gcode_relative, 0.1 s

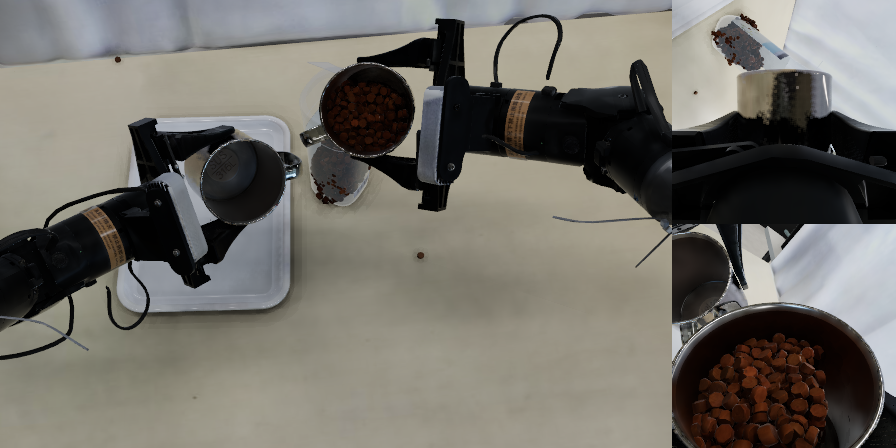R 437 -74 243, 44 82 -35, 77 -15 63, 79. L 419 60 178, 56 -78 -28, 62 18 76, 79. Camera 6 -8 836, 47 -4 -88, -9 -100 -1

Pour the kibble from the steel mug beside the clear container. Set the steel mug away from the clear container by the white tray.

T1 G91 G1 X1.6 Y8.8 Z0.3 A-1.0 B-1.6 C1.1 S37.6
T2 G91 G1 X-5.5 Y0.4 Z-4.3 A-1.8 B3.5 C0.2 S38.7
